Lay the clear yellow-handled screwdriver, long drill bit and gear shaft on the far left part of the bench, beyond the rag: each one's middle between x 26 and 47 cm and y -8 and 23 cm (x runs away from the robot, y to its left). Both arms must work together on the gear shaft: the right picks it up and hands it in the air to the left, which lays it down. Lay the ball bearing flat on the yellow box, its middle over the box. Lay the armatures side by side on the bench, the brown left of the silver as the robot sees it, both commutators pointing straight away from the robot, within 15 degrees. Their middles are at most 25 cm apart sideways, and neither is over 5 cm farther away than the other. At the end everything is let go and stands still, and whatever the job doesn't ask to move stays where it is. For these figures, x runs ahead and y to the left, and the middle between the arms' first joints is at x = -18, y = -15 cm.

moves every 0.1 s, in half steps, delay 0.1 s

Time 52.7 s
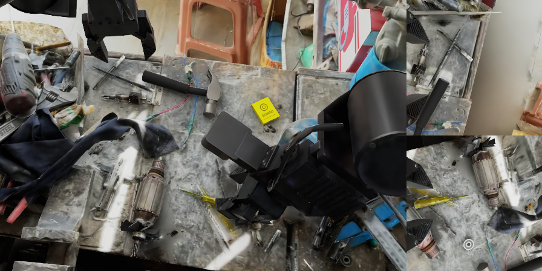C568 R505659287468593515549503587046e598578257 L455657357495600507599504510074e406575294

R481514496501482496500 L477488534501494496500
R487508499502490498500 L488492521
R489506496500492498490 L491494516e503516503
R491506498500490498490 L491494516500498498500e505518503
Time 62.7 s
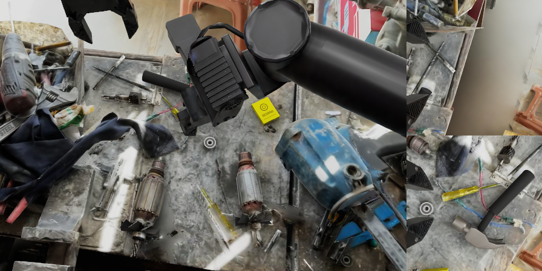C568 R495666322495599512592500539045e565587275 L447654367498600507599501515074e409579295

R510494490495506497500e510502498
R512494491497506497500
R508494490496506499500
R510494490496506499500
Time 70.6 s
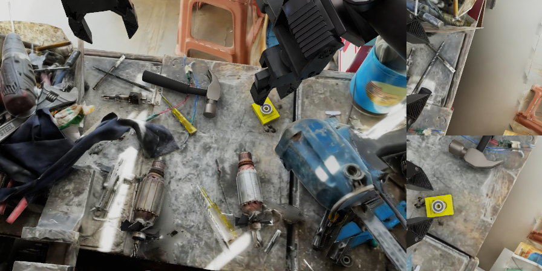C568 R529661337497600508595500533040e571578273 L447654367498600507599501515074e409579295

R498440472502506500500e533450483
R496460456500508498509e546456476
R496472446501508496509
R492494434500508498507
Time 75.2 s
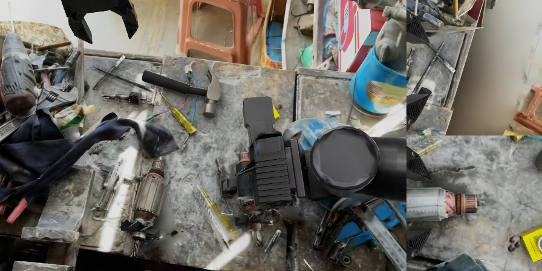C568 R518682291500600509600500505050e594585261 L447654367498600507599501515074e409579295

R500500500500500500460
R502500500500500500460
R502500500500500500460
R500500500500500500460
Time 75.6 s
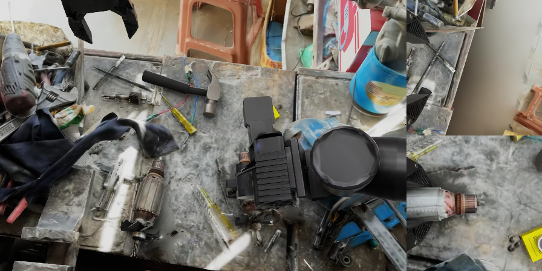C568 R518682291500600509600500505046e594585260 L447654367498600507599501515074e409579295

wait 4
R497474495500502500490
R492448492500506500490
R469444482502514502490
R456458475504522501490
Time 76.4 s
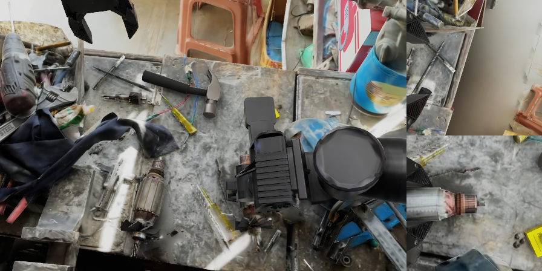C568 R516675289501600508600499499046e594584260 L447654367498600507599501515074e409579295

R465480473502512502490
R470498474500510502490
R471508480502516500490
R465510473500514502490
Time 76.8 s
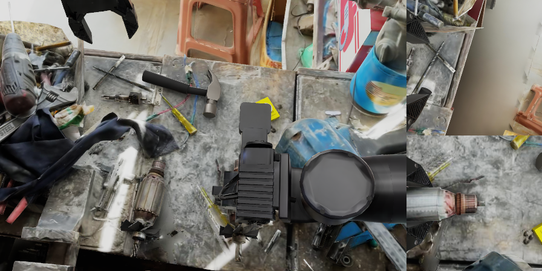C568 R510675284502600509599499487046e591585262 L447654367498600507599501515074e409579295

R478504482500508502490
R490510492e488496509
R494514499e486492509
R496514499502502500490
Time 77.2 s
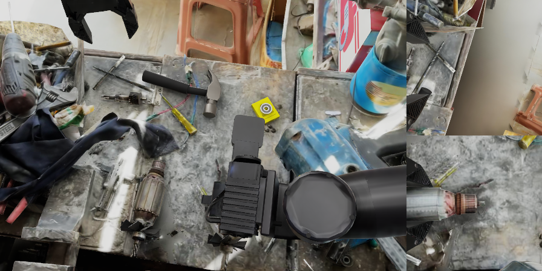C568 R508678280502600508599500483046e588588264 L447654367498600507599501515074e409579295

R495512503
R492512502
R494512501
R494510501
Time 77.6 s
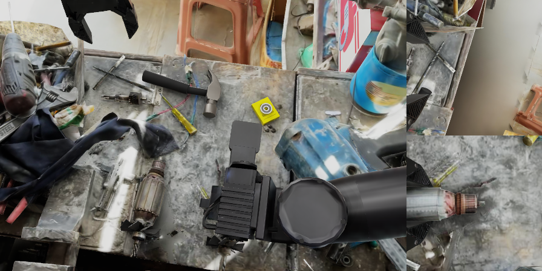C568 R507681280502600508598499482046e587589265 L447654367498600507599501515074e409579295

R494508501500502500490
R495504503500502500524
R497500505500502502524e495490503
R498500502500500502521e497490503
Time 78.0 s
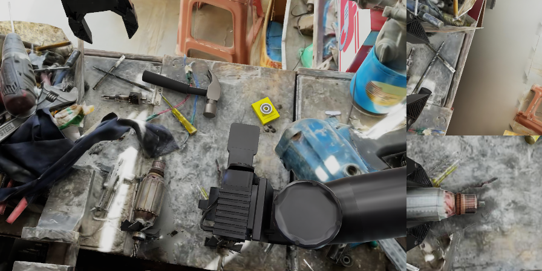C568 R506682280502600508598500481060e586589266 L447654367498600507599501515074e409579295

R501498504502500500510
hold
hold
hold
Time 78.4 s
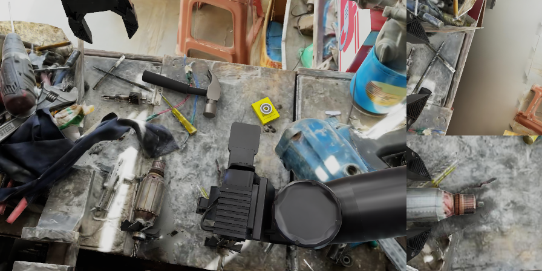C568 R506682280502600509598500481069e586587266 L447654367498600507599501515074e409579295

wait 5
R500472500
R500444500
R499428504
R499428504
R499428504
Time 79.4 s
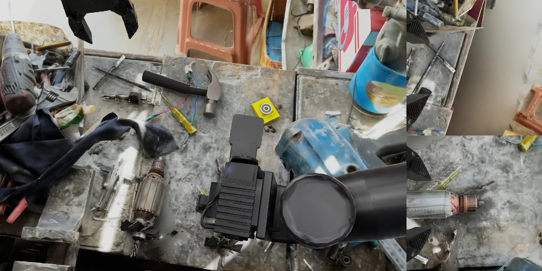C568 R507670279502600508598499481069e588583265 L447654367498600507599501515074e409579295

R497428507
R497428507
R499428506
R499456506
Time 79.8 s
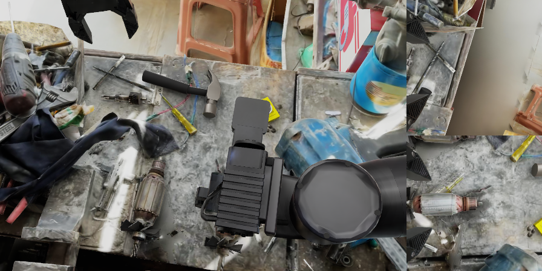C568 R506656280502600508598499481069e589578264 L447654367498600507599501515074e409579295

R499482506e503504497
Re502510500
hold
hold
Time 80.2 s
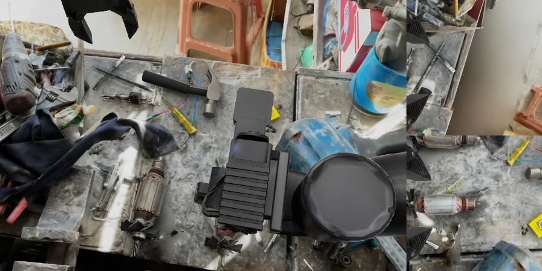C568 R506654280502600509598500481069e590577263 L447654367498600507599501515074e409579295

hold
hold
hold
hold
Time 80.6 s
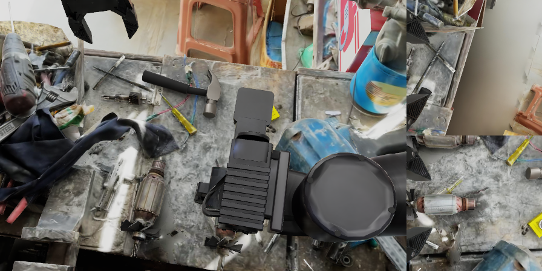C568 R506654280502600509598500481069e590577263 L447654367498600507599501515074e409579295

hold
hold
hold
hold
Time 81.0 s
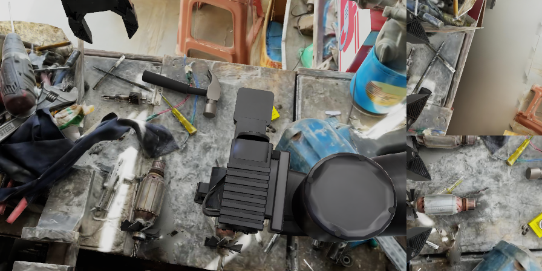C568 R506654280502600509598500481069e590577263 L447654367498600507599501515074e409579295

hold
hold
hold
hold
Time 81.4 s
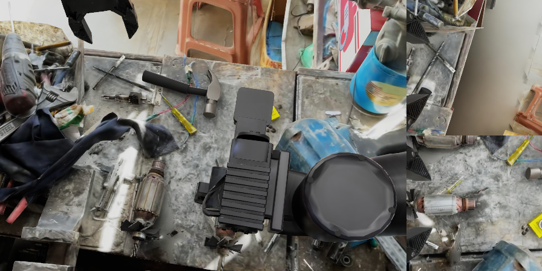C568 R506654280502600509598500481069e590577263 L447654367498600507599501515074e409579295

done
